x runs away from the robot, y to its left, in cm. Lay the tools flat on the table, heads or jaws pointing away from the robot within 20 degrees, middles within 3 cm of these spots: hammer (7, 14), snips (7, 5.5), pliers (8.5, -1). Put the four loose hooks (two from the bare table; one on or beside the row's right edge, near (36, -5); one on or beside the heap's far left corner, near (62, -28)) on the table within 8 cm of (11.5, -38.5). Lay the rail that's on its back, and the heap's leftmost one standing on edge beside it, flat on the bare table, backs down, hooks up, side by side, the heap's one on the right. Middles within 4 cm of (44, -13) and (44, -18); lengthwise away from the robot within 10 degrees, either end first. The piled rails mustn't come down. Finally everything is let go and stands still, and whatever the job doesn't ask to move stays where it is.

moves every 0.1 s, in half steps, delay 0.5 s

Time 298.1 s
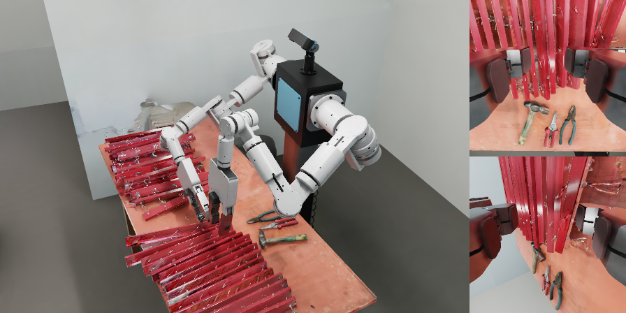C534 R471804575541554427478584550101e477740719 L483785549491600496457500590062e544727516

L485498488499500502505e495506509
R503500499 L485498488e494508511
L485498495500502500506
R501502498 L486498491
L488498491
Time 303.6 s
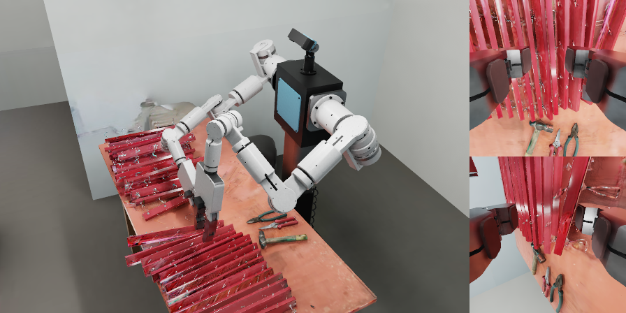C534 R472805573541554427478584550100e477739718 L469784539487599494458500591064e540728521

hold
L500500500500500500505
hold
hold
L500500500500500500506
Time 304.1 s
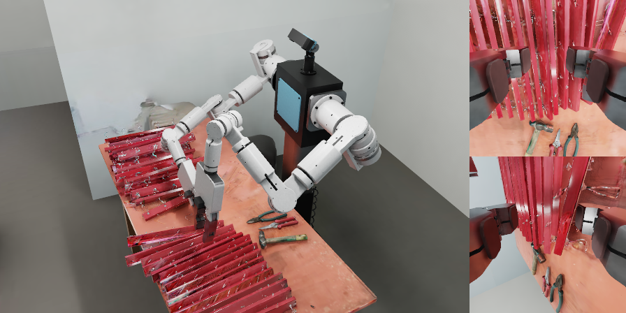C534 R472805573541554427478584550100e477739718 L469784539487599494458500591065e540728521

hold
hold
L500500500500500500505
hold
hold
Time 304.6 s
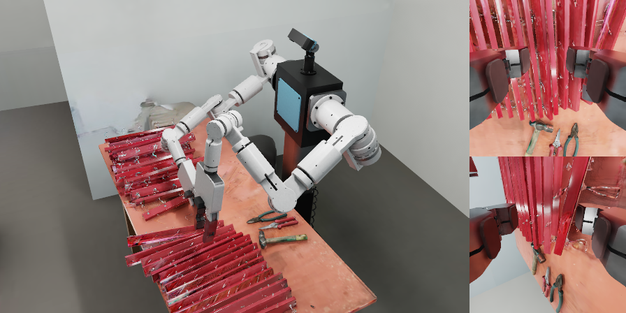C534 R472805573541554427478584550100e477739718 L469784539487599494458500591066e540728521

hold
hold
L500500500500500500505
hold
hold
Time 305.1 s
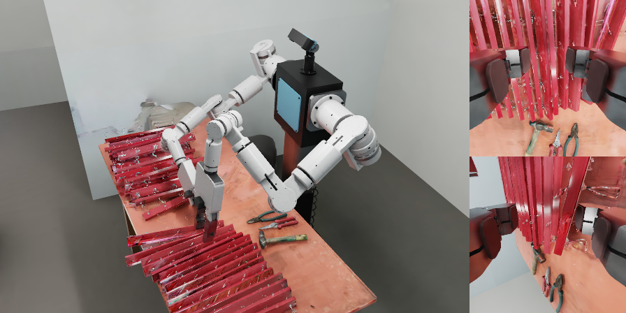C534 R472805573541554427478584550100e477739718 L469784539487599494458500591067e540728521

L500500500500500500506
hold
hold
L500500500500500500505
hold
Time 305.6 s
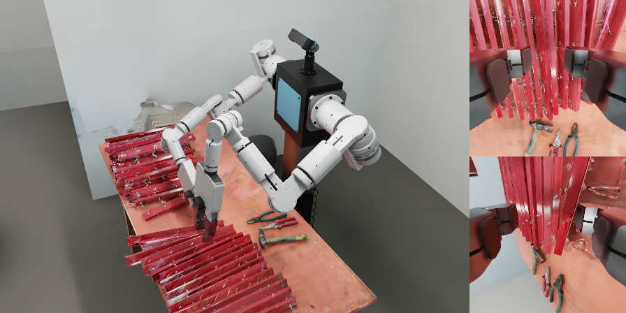C534 R472805573541554427478584550100e477739718 L469784539487599494458500591065e540728521

hold
hold
hold
L500498500500500500505
hold
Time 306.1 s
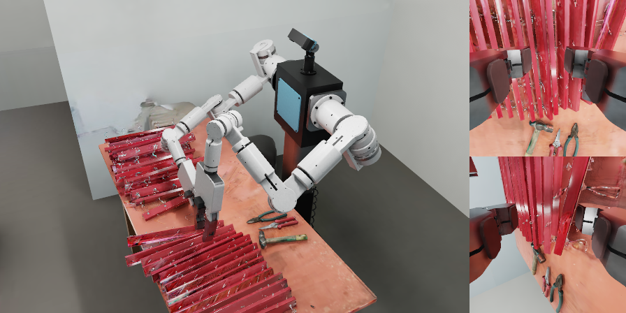C534 R472805573541554427478584550100e477739718 L469784539487599494458500591065e540728521

hold
L501500498500500500506
R500502500
hold
R499502502 L500500500500500500505
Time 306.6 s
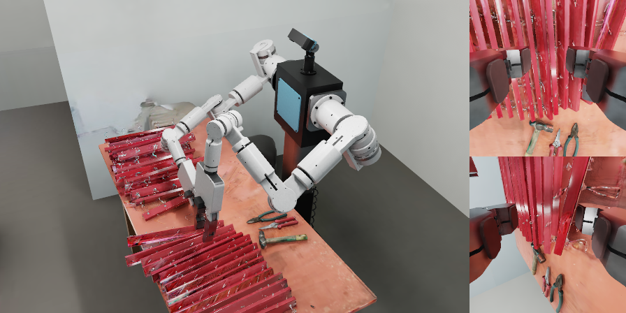C534 R472805573541554427478584550100e477739718 L469783539487599494458500591064e540728521

R499502502
R499502504
R495502507
R495502509
R495500507 L500500500500500500506
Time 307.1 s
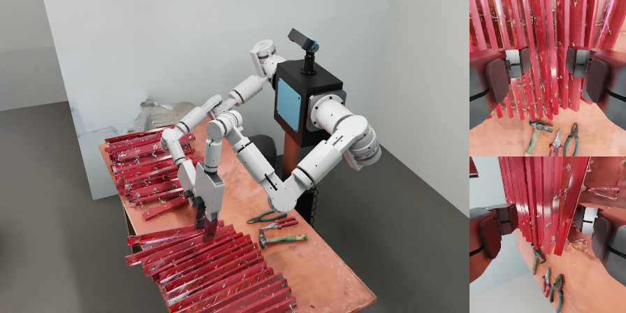C534 R472805573541554427478584550100e477739719 L469783539487599494458500591065e540728521

R491500512
R490502516
R491502514 L500500500500500500506
R491502512
R493500512
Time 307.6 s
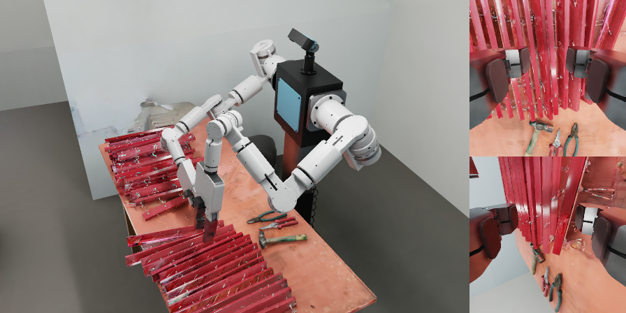C534 R471805574541554427477584549100e476739720 L469783539487599494458500591067e540728521

R493500512
R494502511
R494502511 L500500500500500500505
R495500509
R493500508
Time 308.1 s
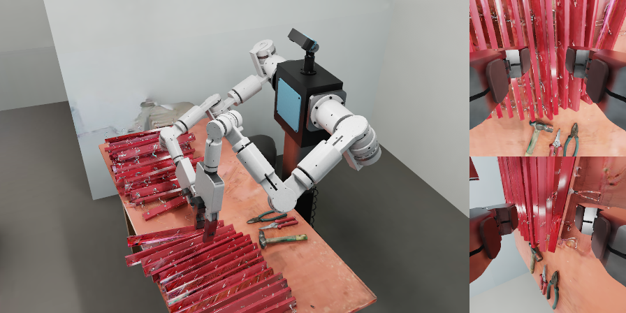C534 R468806577541554426477584549100e474740722 L469783539487599494458500591067e540728521

R495502507 L500500500500500500506
R495502507
R495500507
R496500505
R497500503
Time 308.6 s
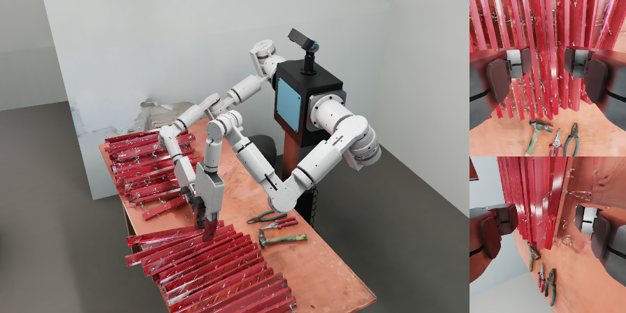C534 R467806580541554426477584549100e473740725 L469783539487599494458500591066e540728521

R499500504 L500500500500500500505
R498502506
R496502505
R497500503 L500500500500500500506
R499500504
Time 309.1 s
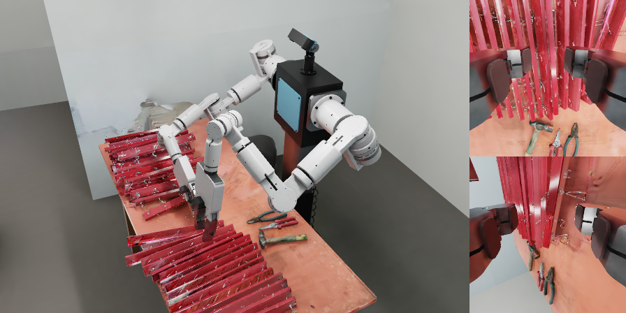C534 R466806581541554427477584549100e473740726 L469783539487599494458500591065e540728521

R499500504
R496500505
R496502505
R499500504
R499500504
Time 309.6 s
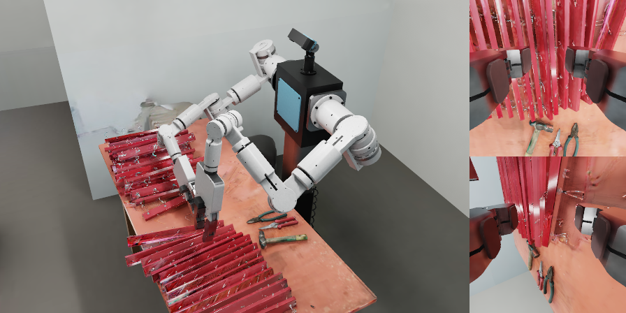C534 R466806582541554427477584549100e472740727 L469783539487599494458500591065e540728521

R497502503
L500500500500500500505
hold
hold
L500500500500500500506
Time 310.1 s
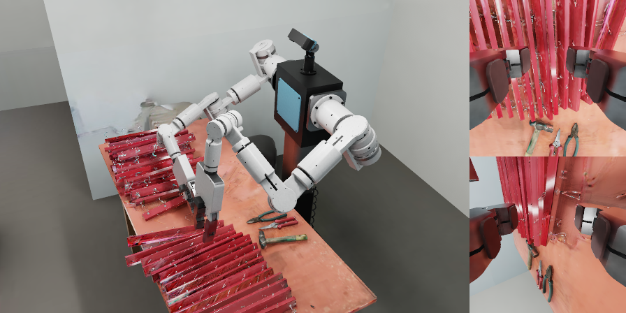C534 R465806584541554427477584549100e472740728 L469783539487599494458500591065e540728521

hold
hold
L500500500500500500506
hold
hold
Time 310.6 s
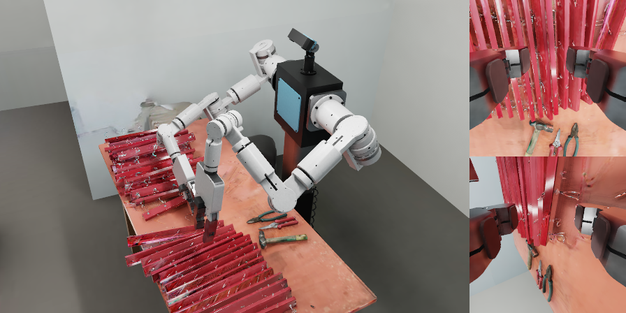C534 R465806584541554427477584549100e472740728 L469783539487599494458500591067e540728521

hold
hold
hold
hold
hold
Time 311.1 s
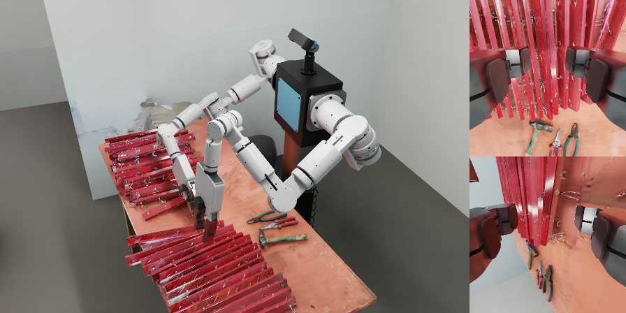C534 R465806584541554427477584549100e472740728 L469783539487599494458500591067e540728521

L500500500500500500506
hold
hold
L500500500500500500506
hold
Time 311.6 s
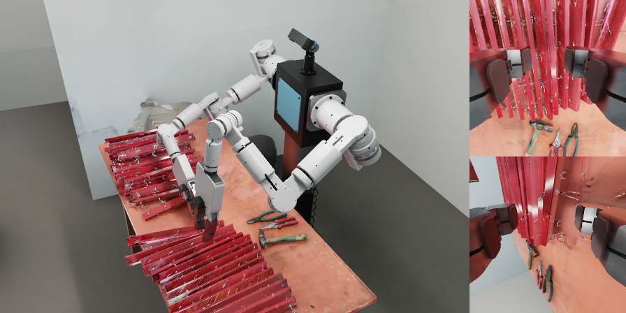C534 R465806584541554427477584549100e472740728 L469783539487599494458500591065e540728521

hold
hold
hold
L500500500500500500505
hold
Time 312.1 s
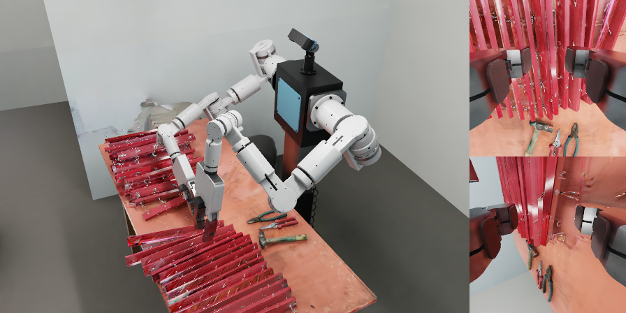C534 R465806584541554427477584549100e472740728 L469783539487599494458500591065e540728521

hold
L500500500500500500506
hold
hold
hold
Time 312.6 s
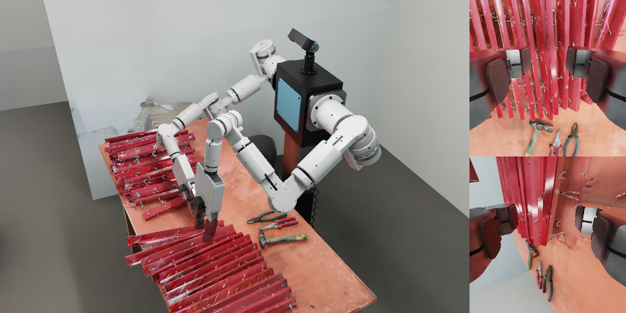C534 R465806584541554426477584549100e472740728 L469783539487599494458500591064e540728521

hold
hold
hold
hold
L500500500500500500506
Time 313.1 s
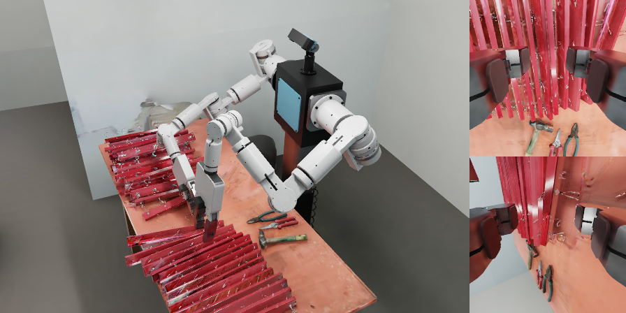C534 R465806584541554426477584549100e472740728 L469783539487599494458500591065e540728521

hold
hold
L500500500500500500505
hold
hold
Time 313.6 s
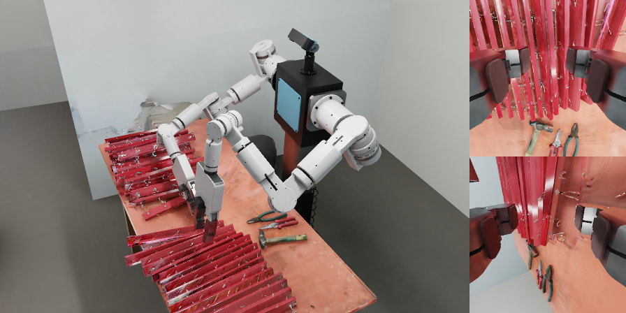C534 R465806584541554426477584549100e472740728 L469783539487599494458500591067e540728521

hold
hold
hold
hold
hold
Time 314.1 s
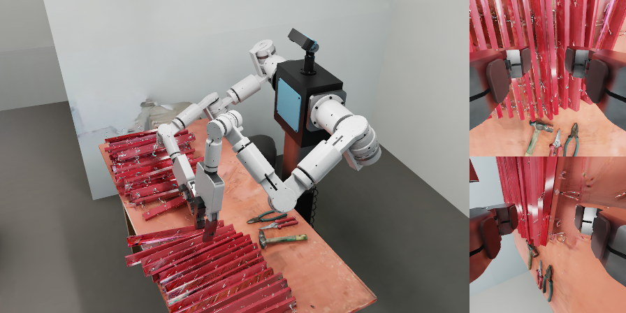C534 R465806584541554426477584549100e472740728 L469783539487599494458500591066e540728521

L500500500500500500506
hold
hold
L500500500500500500505
hold
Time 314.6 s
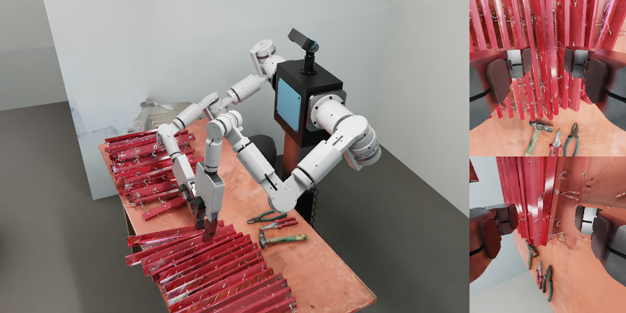C534 R465806584541554426477584549100e472740728 L469783539487599494458500591065e540728521

hold
hold
hold
hold
hold
